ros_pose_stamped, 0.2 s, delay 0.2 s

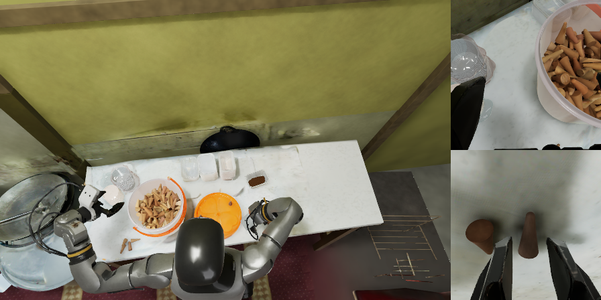R 240 -224 17, 19 -33 -93, 85 52 -1, 26. L 230 342 266, 68 -42 -59, -49 -87 5, 82. Camera -88 -49 1114, 52 -1 -86, -1 -100 0
right_pose: {position: {x: 0.2403, y: -0.2242, z: 0.0174}, orientation: {x: 0.478, y: 0.857, z: -0.100, w: 0.165}}
right_gripper: {position: 0.0256}
left_pose: {position: {x: 0.2298, y: 0.3416, z: 0.2664}, orientation: {x: 0.867, y: -0.216, z: 0.429, w: 0.137}}
left_gripper: {position: 0.0818}

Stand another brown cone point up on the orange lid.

right_pose: {position: {x: 0.2416, y: -0.2278, z: 0.0105}, orientation: {x: 0.481, y: 0.854, z: -0.103, w: 0.168}}
right_gripper: {position: 0.0244}
left_pose: {position: {x: 0.2298, y: 0.3416, z: 0.2664}, orientation: {x: 0.866, y: -0.216, z: 0.429, w: 0.138}}
